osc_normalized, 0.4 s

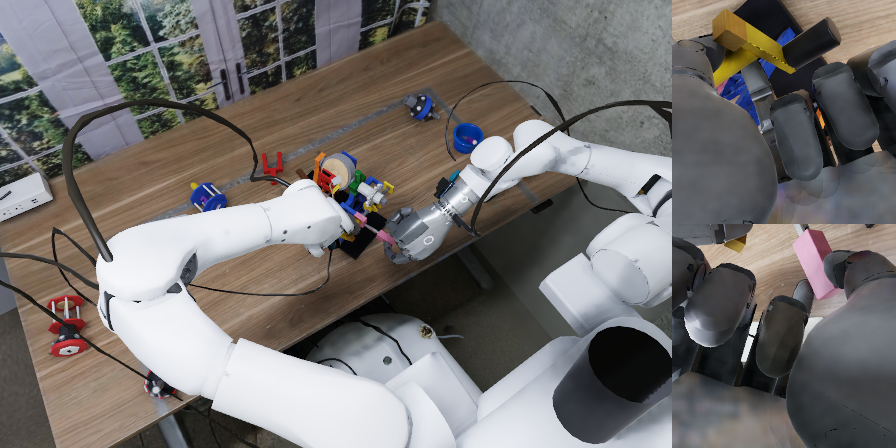R 334 -77 160, 68 27 -68, 30 -95 -8, 13, tips -53 -143 232, -53 -165 234, -24 -130 145, -1 -129 144, 15 -131 138. L 403 -18 162, -37 -39 -84, 82 29 -50, 15, tips -52 156 219, -53 180 219, -26 152 124, -7 162 127, 13 158 114. Camera -15 290 1093, 42 -27 -87, -54 -84 0

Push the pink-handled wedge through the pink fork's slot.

[0.028, 0.007, -0.003, 0.000, 0.000, 0.000, 1.00, 0.000, 0.000, 0.000, 0.000, 0.000, 0.000, 0.000, 0.000, 0.000, 0.000, 0.000, 0.000, 0.000, 0.000, 0.000, 0.000, 0.000, 0.000, 0.000, 0.000, 0.000, 1.00, 0.000, 0.000, 0.000, 0.000, 0.000, 0.000, 0.000, 0.000, 0.000, 0.000, 0.000, 0.000, 0.000, 0.000, 0.000]
